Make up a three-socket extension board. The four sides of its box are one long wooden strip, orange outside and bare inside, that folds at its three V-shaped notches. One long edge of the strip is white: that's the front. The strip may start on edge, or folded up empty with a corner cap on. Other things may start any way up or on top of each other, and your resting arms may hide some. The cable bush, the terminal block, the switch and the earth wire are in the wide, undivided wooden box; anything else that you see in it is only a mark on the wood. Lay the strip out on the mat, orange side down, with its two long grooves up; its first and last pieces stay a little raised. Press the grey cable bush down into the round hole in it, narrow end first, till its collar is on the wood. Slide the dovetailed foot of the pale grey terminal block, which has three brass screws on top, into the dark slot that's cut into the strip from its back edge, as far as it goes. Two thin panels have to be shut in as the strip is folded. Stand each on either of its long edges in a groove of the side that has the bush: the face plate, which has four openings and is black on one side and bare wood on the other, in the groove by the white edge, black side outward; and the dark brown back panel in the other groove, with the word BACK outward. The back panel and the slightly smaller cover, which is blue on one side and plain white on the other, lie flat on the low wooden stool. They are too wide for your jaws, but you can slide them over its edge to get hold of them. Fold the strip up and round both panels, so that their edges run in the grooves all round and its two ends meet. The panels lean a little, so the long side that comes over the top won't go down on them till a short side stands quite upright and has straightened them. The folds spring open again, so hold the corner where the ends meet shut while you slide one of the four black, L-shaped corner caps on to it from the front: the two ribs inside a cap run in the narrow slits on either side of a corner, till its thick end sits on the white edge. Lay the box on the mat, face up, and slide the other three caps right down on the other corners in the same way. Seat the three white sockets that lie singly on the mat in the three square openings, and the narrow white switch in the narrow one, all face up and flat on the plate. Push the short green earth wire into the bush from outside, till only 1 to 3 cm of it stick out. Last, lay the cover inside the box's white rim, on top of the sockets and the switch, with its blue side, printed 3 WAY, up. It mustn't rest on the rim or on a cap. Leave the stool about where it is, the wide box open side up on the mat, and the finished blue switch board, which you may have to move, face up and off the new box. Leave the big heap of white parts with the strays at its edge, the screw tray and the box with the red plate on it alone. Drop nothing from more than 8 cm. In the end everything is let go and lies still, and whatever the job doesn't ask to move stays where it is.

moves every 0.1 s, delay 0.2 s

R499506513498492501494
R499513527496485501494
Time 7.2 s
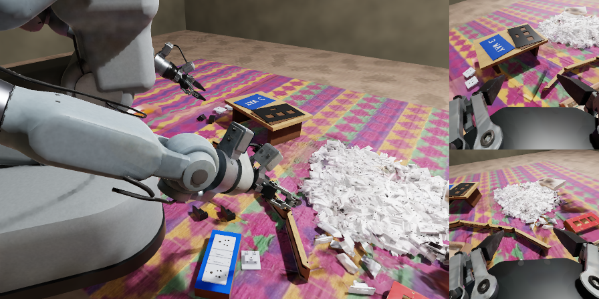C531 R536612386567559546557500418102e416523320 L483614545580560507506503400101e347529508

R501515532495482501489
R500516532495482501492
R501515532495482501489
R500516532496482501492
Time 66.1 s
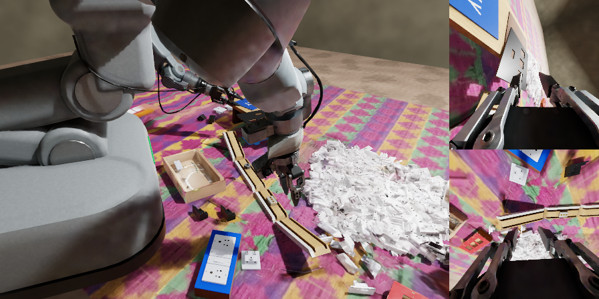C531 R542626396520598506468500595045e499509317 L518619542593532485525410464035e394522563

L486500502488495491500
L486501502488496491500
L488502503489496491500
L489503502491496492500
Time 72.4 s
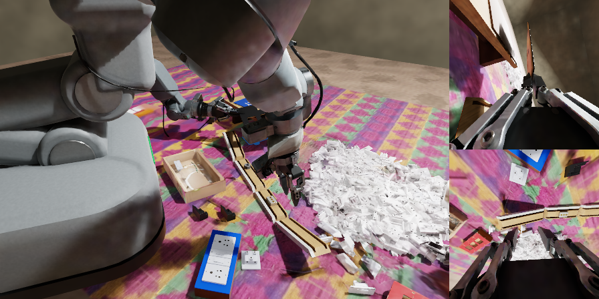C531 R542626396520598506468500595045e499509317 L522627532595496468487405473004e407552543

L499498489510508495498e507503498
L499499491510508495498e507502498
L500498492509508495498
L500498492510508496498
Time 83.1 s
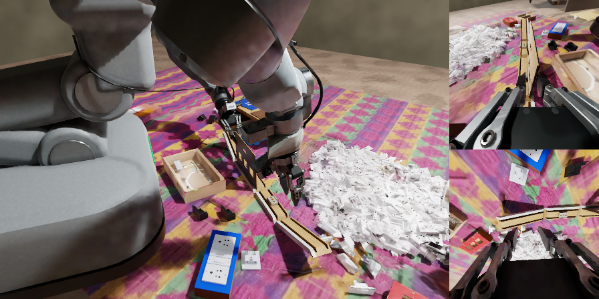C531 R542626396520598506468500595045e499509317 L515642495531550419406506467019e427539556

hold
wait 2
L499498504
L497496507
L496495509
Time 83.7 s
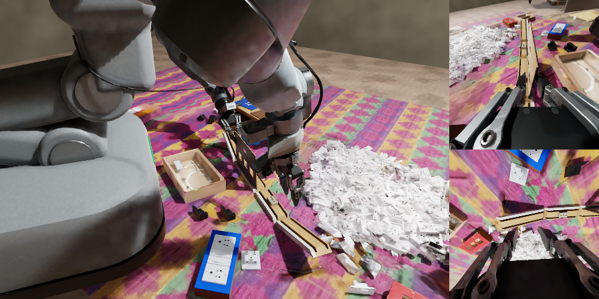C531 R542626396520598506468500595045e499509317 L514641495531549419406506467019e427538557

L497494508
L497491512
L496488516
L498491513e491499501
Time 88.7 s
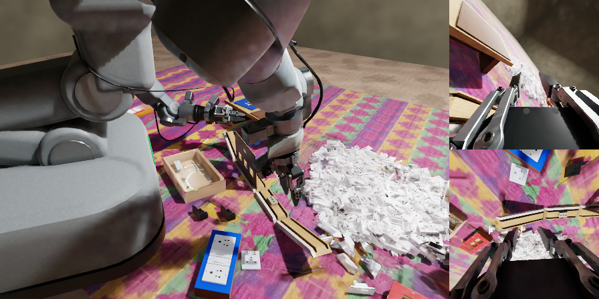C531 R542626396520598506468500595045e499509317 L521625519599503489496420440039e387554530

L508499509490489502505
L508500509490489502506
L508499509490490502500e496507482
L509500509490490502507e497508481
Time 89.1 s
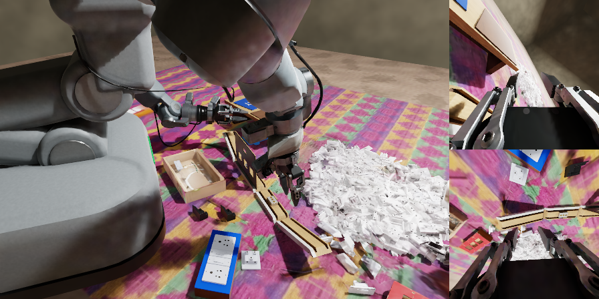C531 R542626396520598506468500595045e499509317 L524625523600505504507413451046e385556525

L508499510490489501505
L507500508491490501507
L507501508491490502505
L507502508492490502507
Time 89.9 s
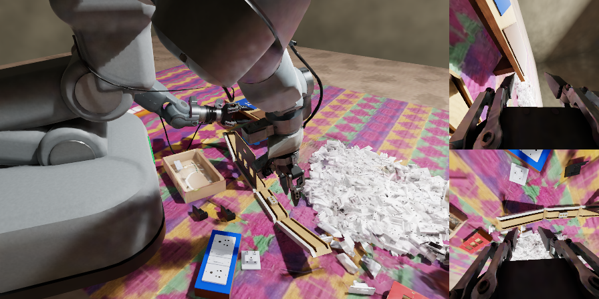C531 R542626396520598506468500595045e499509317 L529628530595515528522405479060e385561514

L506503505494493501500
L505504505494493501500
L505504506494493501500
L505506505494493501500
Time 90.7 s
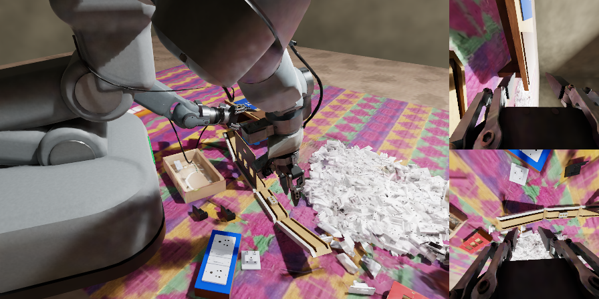C531 R542626396520598506468500595045e499509317 L532635534585527544528404504063e391566504

L507510508494493502500
L504505506497496501500
L505503504498497500500
L506504505498497500500
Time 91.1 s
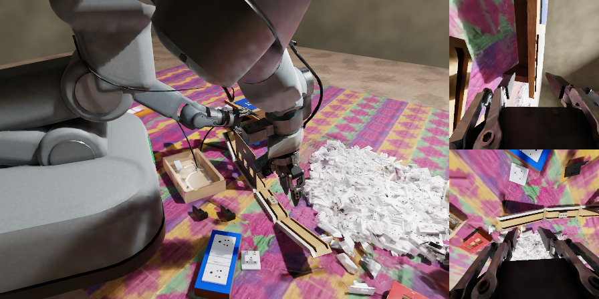C531 R542626396520598506468500595045e499509317 L535639537580533550529406516063e395568500

L506502505e507501507
L505500505e506500510
L506499503
L507499503
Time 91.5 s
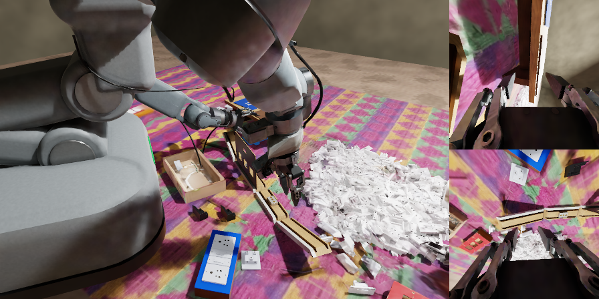C531 R542626396520598506468500595045e499509317 L536640539578534552529406519063e398569500

L507500504
L506500503
L504500501
hold
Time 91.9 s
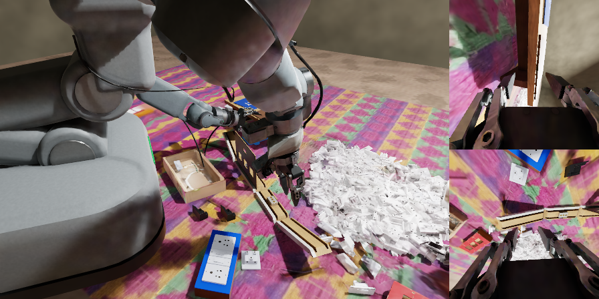C531 R542626396520598506468500595045e499509317 L538640540578534552529406518063e400569501

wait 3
L513502508
L525504516
L520501514
L520503514
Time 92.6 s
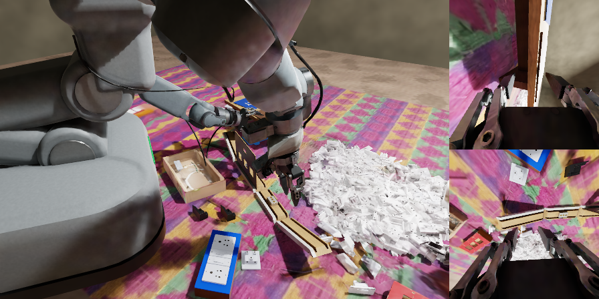C531 R542626396520598506468500595045e499509317 L544641543579534551529406518063e404570503

L524507516
L519502514
L506505506e510499508
L499512500e506499507
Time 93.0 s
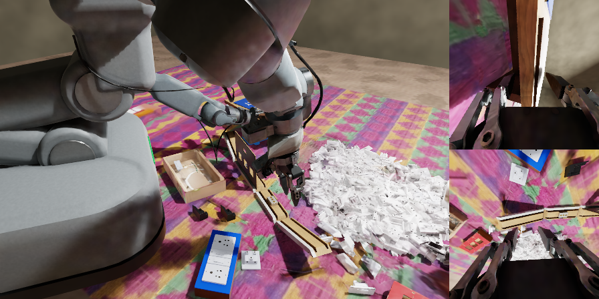C531 R542626396520598506468500595045e499509317 L552642547579534551529406518063e412571505

L492507495
L484503490
L478503486
L478503486
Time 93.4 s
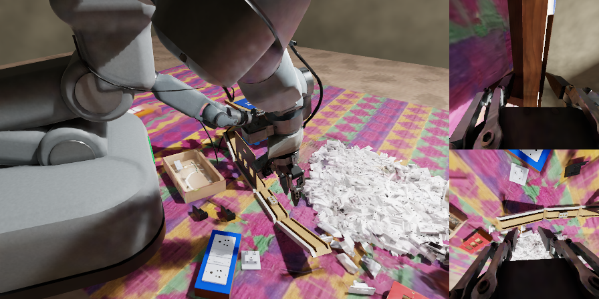C531 R542626396520598506468500595045e499509317 L550644547579533552528406518064e413570506

L478503486
L480503487
L486502491
L488502493
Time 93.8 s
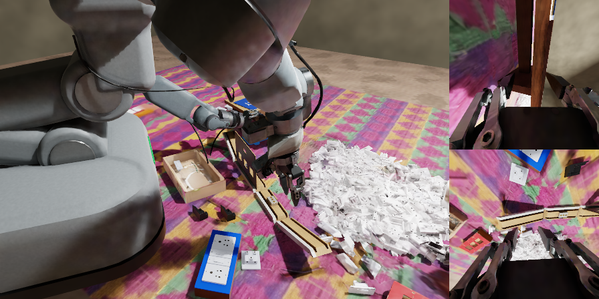C531 R542626396520598506468500595045e499509317 L543644542579533552528406518064e407570504

L488502493
L489502493
L490502494
L492502495
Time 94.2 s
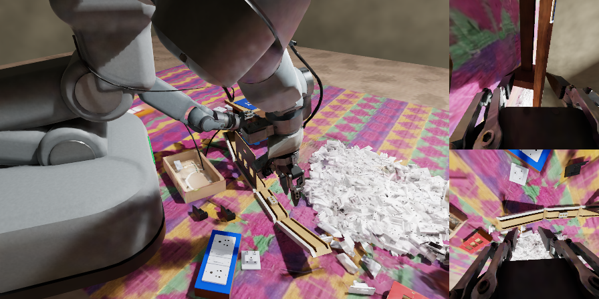C531 R542626396520598506468500595045e499509317 L539644539579534552528406518065e403570503

L494498497
L497493498
L499494499
L501496500
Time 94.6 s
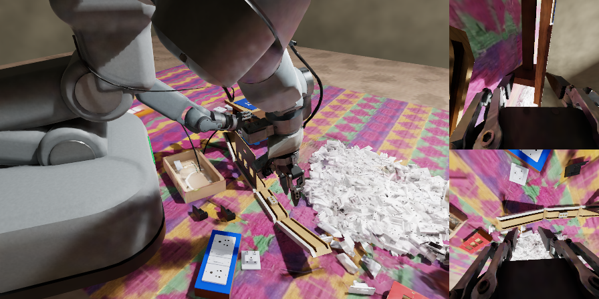C531 R542626396520598506468500595045e499509317 L536643538578535552529406519065e400569503

hold
hold
L489498493
L478496487
L477497486500502500500
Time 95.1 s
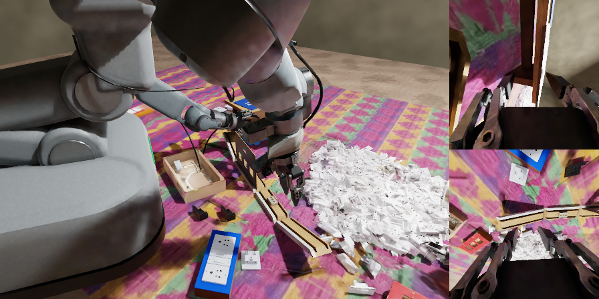C531 R542626396520598506468500595045e499509317 L535642537579534552528406519065e398568503

L482495490500503499500
L487490495501506497495
L488488497501508496495
L488486503501511495492
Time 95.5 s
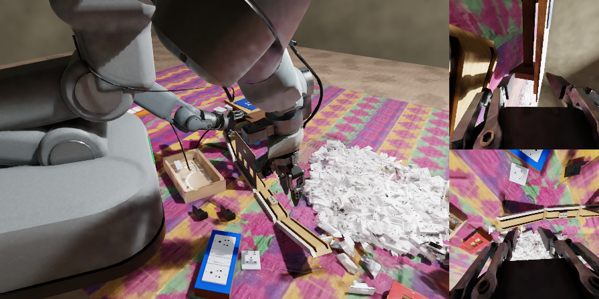C531 R542626396520598506468500595045e499509317 L528640533582533548528405517063e390565505

L489484505501514494494
L490484510502514494492
L492485509502513494494e488486521
L492485509502512494492e491488519
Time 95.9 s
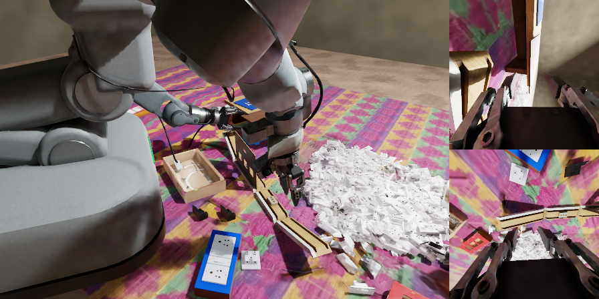C531 R542626396520598506468500595045e499509317 L524634534592525531522403511054e383560514

L491487510502512494494
L492487510502513494492
L492487510502513495494
L493486511502513495492
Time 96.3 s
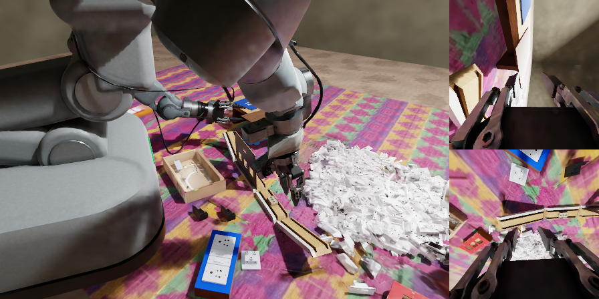C531 R542626396520598506468500595045e499509317 L521628536598515513514401505045e380554523

L493485510502514494494
L493487510502515494492
L492488511502515494494
L494494510502511495492
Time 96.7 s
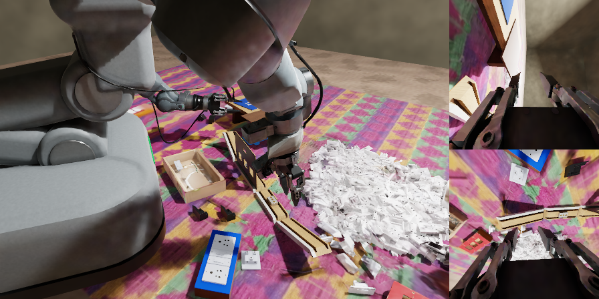C531 R542626396520598506468500595045e499509317 L518621539600507495507400502038e382550532

L495500508501508497494
L497505502500505499500
L499508504
L500508500
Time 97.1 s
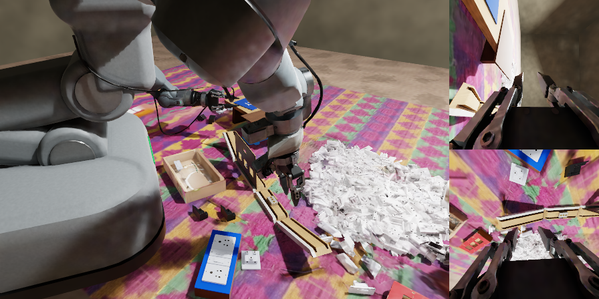C531 R542626396520598506468500595045e499509317 L516619542598500479500400500029e387549538

L500508499
L500505500
L500502500
hold
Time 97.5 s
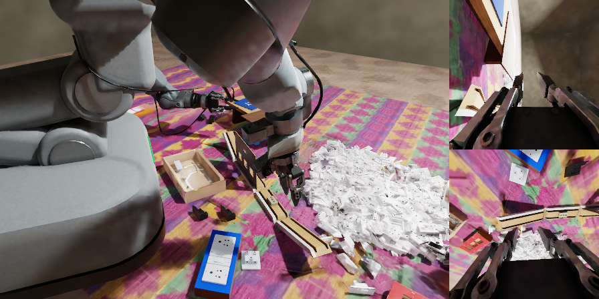C531 R542626396520598506468500595045e499509317 L516622542598500479500400500029e390550537

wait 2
L501515498
L502530498
L501527500
L503525503
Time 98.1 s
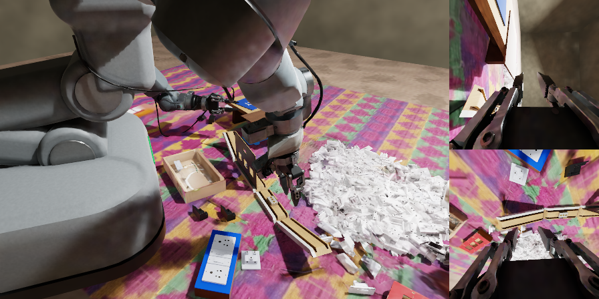C531 R542626396520598506468500595045e499509317 L516627541598499478499400500029e394553535

L507525501
L506520499
L510509501
L515503500
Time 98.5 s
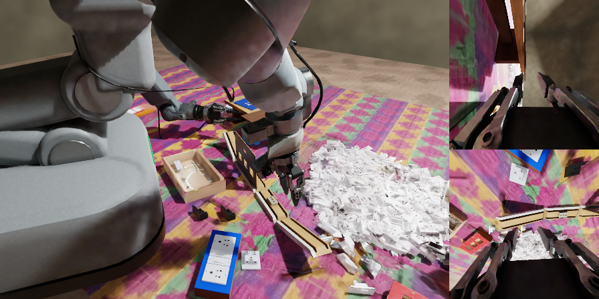C531 R542626396520598506468500595045e499509317 L518635540598500479500400500029e402559532

L518501496
L511501497
L507501499
L507502499
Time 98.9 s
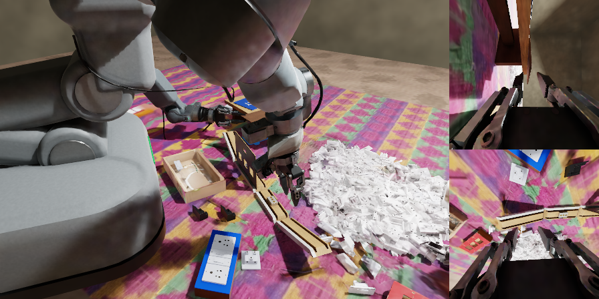C531 R542626396520598506468500595045e499509317 L524636540598500479500400500029e407560530

L509501498
L508501498
L507500498
L507501498
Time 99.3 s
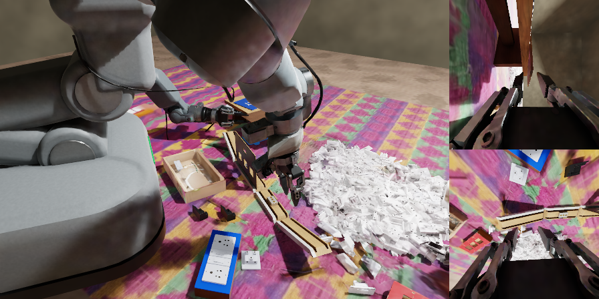C531 R542626396520598506468500595045e499509317 L527636539598500479500400500029e410561530

L506500499
L503500499500500500472
L500501500500500500472
L500501500500500500483
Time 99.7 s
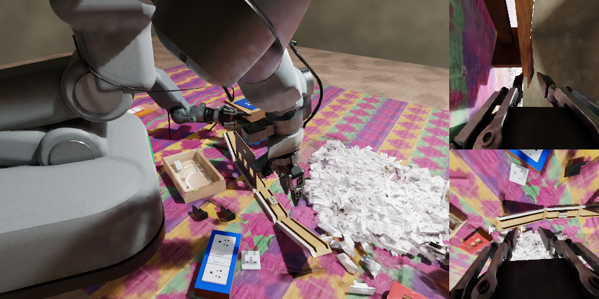C531 R542626396520598506468500595045e499509317 L529636539598500479500400500018e411561530

hold
hold
hold
hold
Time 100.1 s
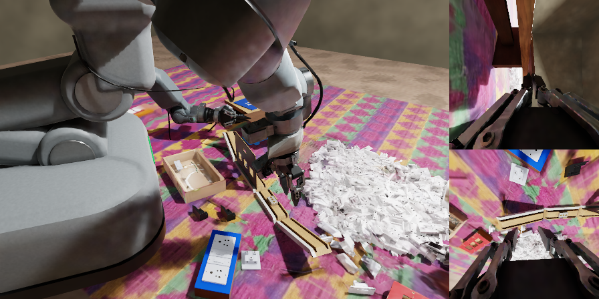C531 R542626396520598506468500595045e499509317 L529636539598500479500400500004e411561530

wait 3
L500490500
L500480500
L500480499502501499498
L501485497503502498498
L500491496504503498498
L499493496506504498498
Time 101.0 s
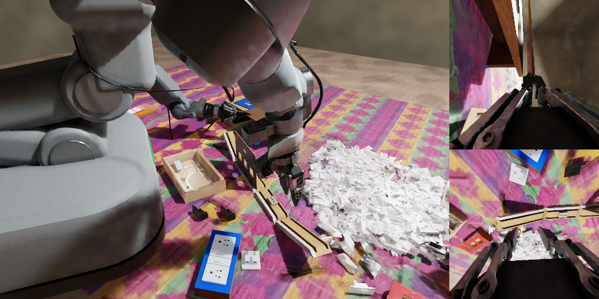C531 R542626396520598506468500595045e499509317 L529631538597500477500400498004e406559533

L499494494508506497498
L500493493509508496498
L500497493511509497498
L499498493513510497498
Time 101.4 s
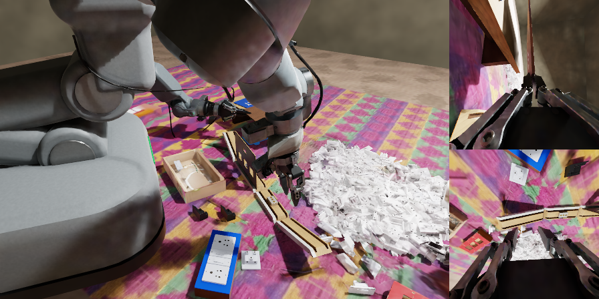C531 R542626396520598506468500595045e499509317 L529628534595499468495401488004e407557535

L500498492513511496498
L500499491514511495498
L500500493512509496498
L499500494510508497498
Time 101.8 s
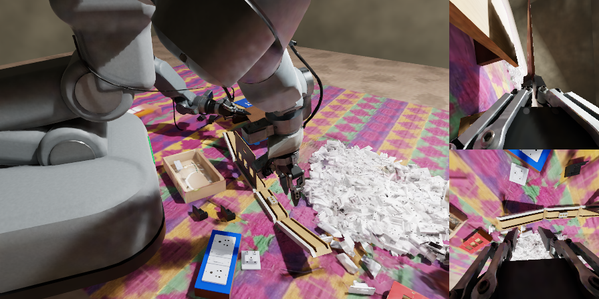C531 R542626396520598506468500595045e499509317 L528628530588502453486406470004e412556539

L499500494510508497498
L500499494510508497498
L500499494510508497498
L500499494510508496498
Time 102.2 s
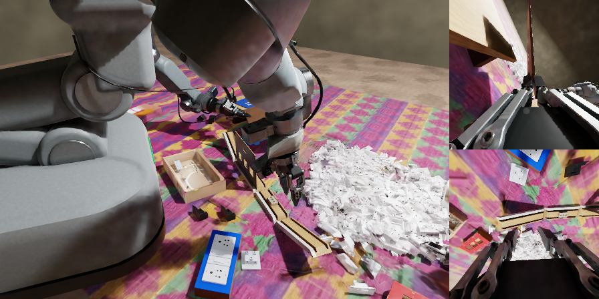C531 R542626396520598506468500595045e499509317 L528629526582506443478411459004e416554541

L500498493510508496498
L499499494510508497498
L499498493510508497498
L501498492509508496498
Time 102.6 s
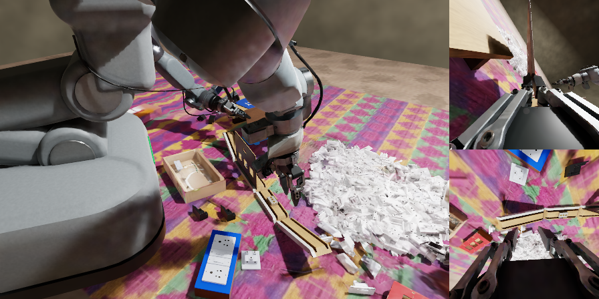C531 R542626396520598506468500595045e499509317 L527629523576511436470418451004e419552544

L501498491509508496498
L500499492510508496498
L499498493510508496498
L501498492509508497498
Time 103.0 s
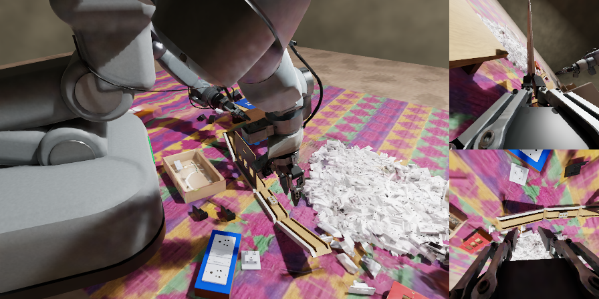C531 R542626396520598506468500595045e499509317 L527630520567518428459429443004e421550547

L501498492509508497498
L501497491510508496498
L500497492510508496498
L500497491509509496498
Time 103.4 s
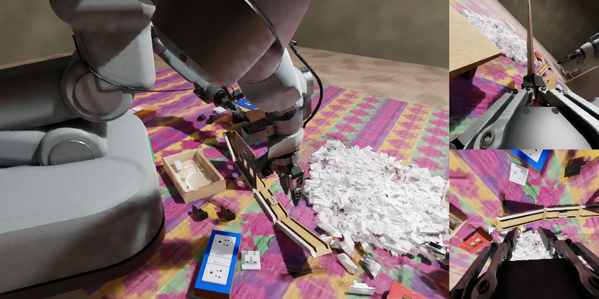C531 R542626396520598506468500595045e499509317 L526630517560526424449439439004e422547550

L500498491509509496498
L501498491509508496498
L500497491509508496498
L500497491510508496498
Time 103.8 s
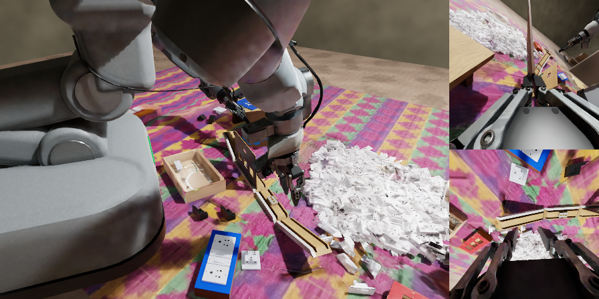C531 R542626396520598506468500595045e499509317 L526630513551534421439450438004e423544552

L501497491510508496498
L501497490509509496498
L500497490509509497498
L500497491509508497498
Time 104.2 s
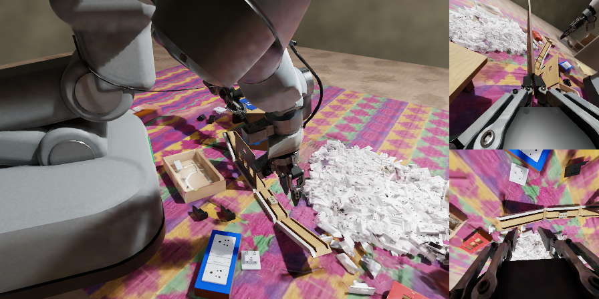C531 R542626396520598506468500595045e499509317 L525631510543544421430462440004e423541555

L500497490509508496498
L500498489509509496498
L500497489510510496498
L501497490511510496498
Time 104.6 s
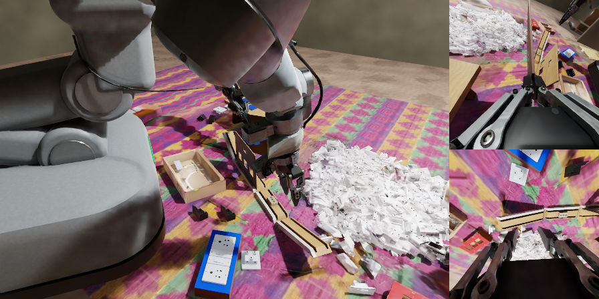C531 R542626396520598506468500595045e499509317 L525631507537552423422472444004e424538557

L500497488512511496498
L499498486513512496498
L500497485512511495498
L500497486510510496498
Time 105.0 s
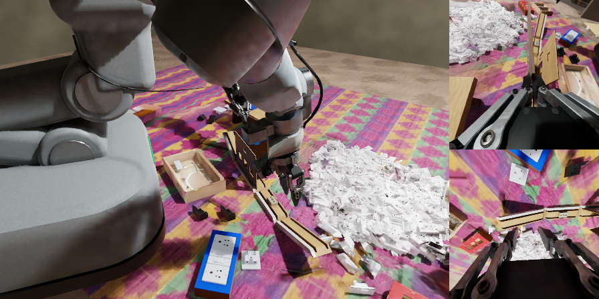C531 R542626396520598506468500595045e499509317 L524632503527566430412487454004e427535559

L499499489508509497498
L501500492507507497498
L500501493506505498498e501503498
L500501493504504498498e500504498
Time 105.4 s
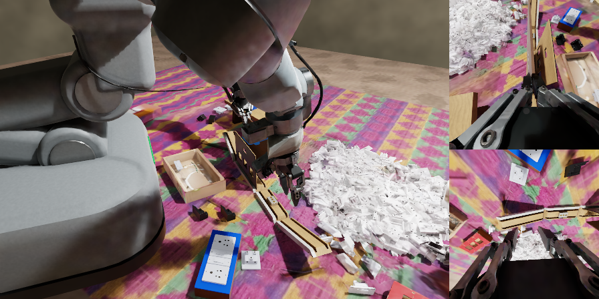C531 R542626396520598506468500595045e499509317 L524632500523573435407496464004e428533560

L501502494
L500505498
L499507499
L499505500
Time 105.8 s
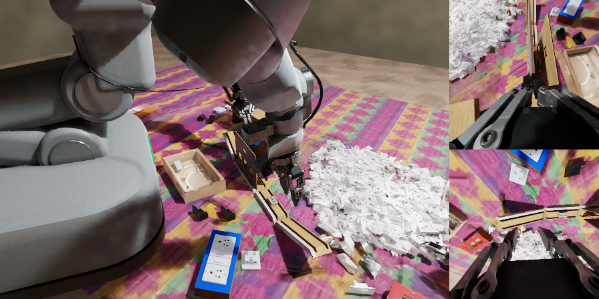C531 R542626396520598506468500595045e499509317 L525633498521576438405500468004e429534559

hold
hold
hold
hold
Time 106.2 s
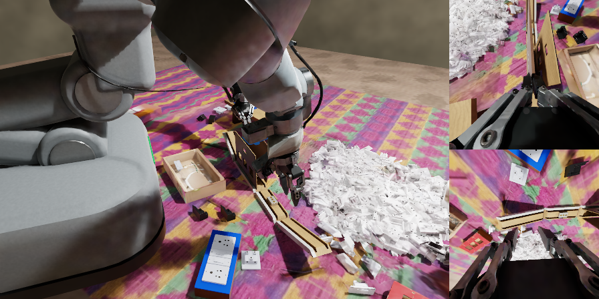C531 R542626396520598506468500595045e499509317 L524635498521576438405500468004e430535559

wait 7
L500506501501500500498
L499512503
L498511502501500501498
L498507502
L498503501
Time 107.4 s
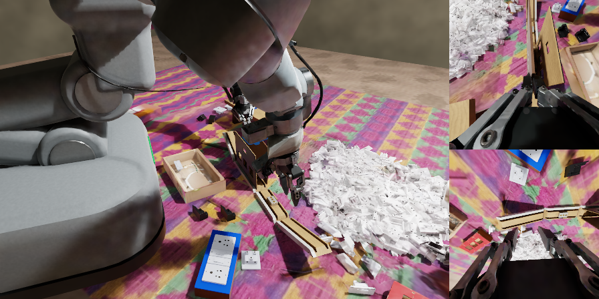C531 R542626396520598506468500595045e499509317 L524637498522576438405501468004e430536558

L498504501501502501497
L498504501
L497505501
L495506501501502501497
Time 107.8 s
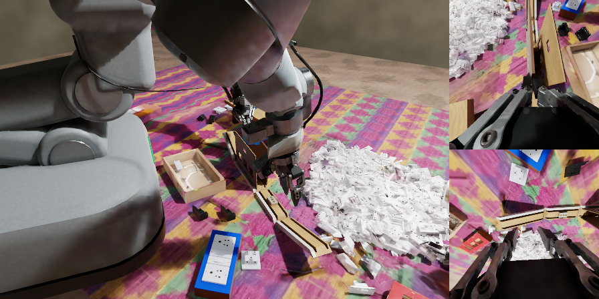C531 R542626396520598506468500595045e499509317 L525638498521576438405501469004e431536558

L495508501500500500498
L495509501500498501498
L494509502499498501498
L496508503
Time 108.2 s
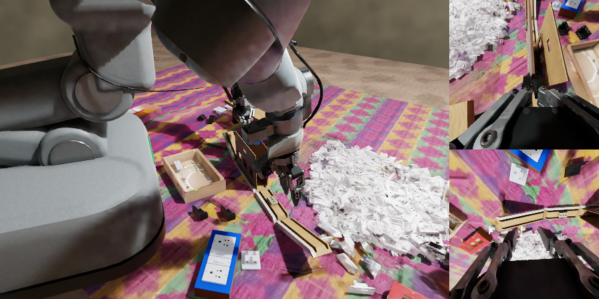C531 R542626396520598506468500595045e499509317 L525639498521576438405501469004e431537558

L496508504498499500498
L496508503
L496508503498500501497
L496509503
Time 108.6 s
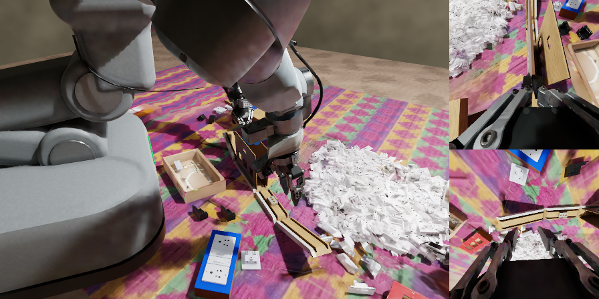C531 R542626396520598506468500595045e499509317 L524640499523573436405501468004e430537557

L496509503
L495508504
L495508504
L495509504
